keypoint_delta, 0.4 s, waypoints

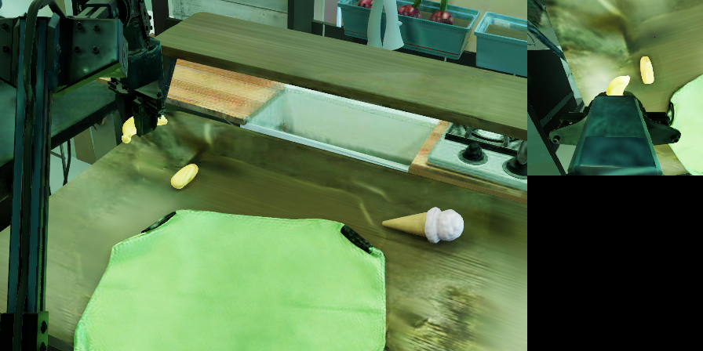R -151 436 776, 1 100 7, 72 4 -70, 18. Camera 515, 0 55 83, 100 0 0

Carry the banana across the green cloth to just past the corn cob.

R468527529510501484485500510
